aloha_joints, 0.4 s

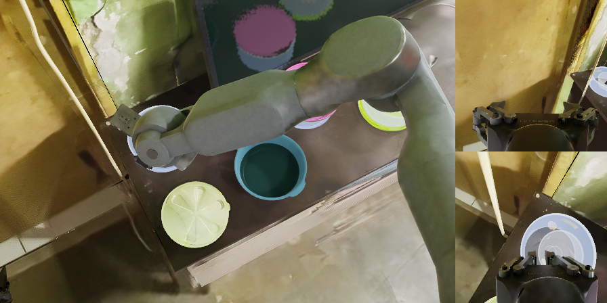R joints 13 77 -88 76 121 -30 42, 566 -11 62, 38 3 -92, 49 -85 17, 16. L joints 116 -43 -60 -125 -50 33 5, 419 346 228, 78 -21 -58, -26 -97 0, 102. Camera 108 32 1093, 34 -17 -92, -44 -90 0
[2.021, -0.748, -1.044, -2.190, -0.877, 0.579, 0.080, 1.00, 0.221, 1.351, -1.544, 1.330, 2.115, -0.531, 0.737, 0.15]

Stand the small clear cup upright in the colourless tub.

[2.021, -0.748, -1.044, -2.190, -0.877, 0.579, 0.080, 1.00, 0.190, 1.377, -1.564, 1.277, 2.095, -0.523, 0.715, 0.00]
